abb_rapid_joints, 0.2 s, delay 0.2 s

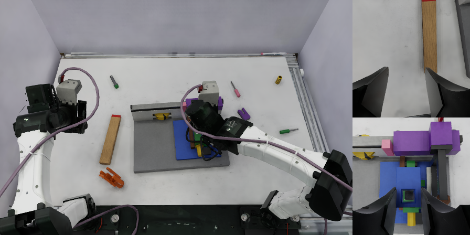R joints 52 80 63 -26 37 32, 294 -74 195, 83 8 -55, 8 -100 -3, 32. L joints 13 64 63 -51 14 18, 269 338 202, 63 -10 -77, -17 -99 -1, 54. Camera -168 9 954, 52 0 -86, -1 -100 0
T_ROB_R: MoveAbsJ [52.3,79.7,62.7,-26.3,36.9,31.7], vmax, fine, tool0;
T_ROB_R: g_MoveTo 32.1;
T_ROB_L: MoveAbsJ [12.5,63.6,62.5,-51.3,13.9,18.2], vmax, fine, tool0;
T_ROB_L: g_MoveTo 54.1;

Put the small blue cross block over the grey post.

T_ROB_R: MoveAbsJ [52.4,80.0,61.9,-25.4,36.9,31.7], vmax, fine, tool0;
T_ROB_R: g_MoveTo 0.0;
T_ROB_L: g_MoveTo 54.5;
